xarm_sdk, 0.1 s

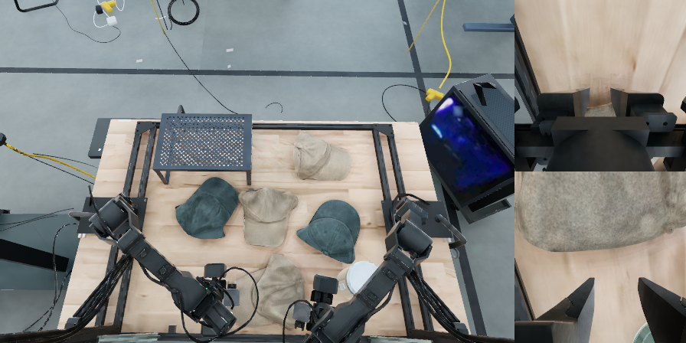R -276 -146 77, 25 11 -96, 96 -19 22, 29. L -259 121 27, 2 -22 -97, 100 3 2, 27. Camera -294 14 1016, 42 1 -91, 2 -100 0
right.set_servo_cartesian([-275.6, -146.0, 77.4, 166.9, -8.6, 81.0])
right.set_gripper_position(311)
left.set_servo_cartesian([-258.9, 120.7, 27.4, 179.0, 12.9, 91.5])
left.set_gripper_position(292)

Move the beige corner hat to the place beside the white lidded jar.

right.set_servo_cartesian([-275.8, -145.5, 88.0, 167.2, -7.7, 81.0])
right.set_gripper_position(318)
left.set_servo_cartesian([-259.0, 120.8, 27.3, 179.0, 12.8, 91.5])
left.set_gripper_position(298)
